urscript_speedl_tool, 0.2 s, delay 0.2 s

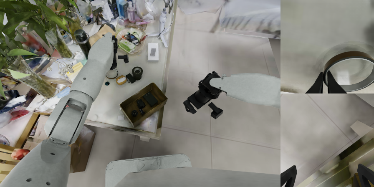R 271 639 256, 0 100 0, -82 1 -58, 89. L -178 706 527, -14 99 -3, 12 -1 -99, 7. Base. Head -6 63. Camera 1158, 0 90 45, 100 -1 0

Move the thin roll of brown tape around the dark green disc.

speedl(in_tool([0.000, 0.000, 0.000, 0.00, 0.00, 0.00]), a=5) # right
rq_move(0) # right
speedl(in_tool([-0.058, 0.059, -0.020, 0.06, 0.01, 0.01]), a=5) # left
rq_move(251) # left
set_base([0.000, 0.000, 0.00])
set_head([0.00, 0.00])
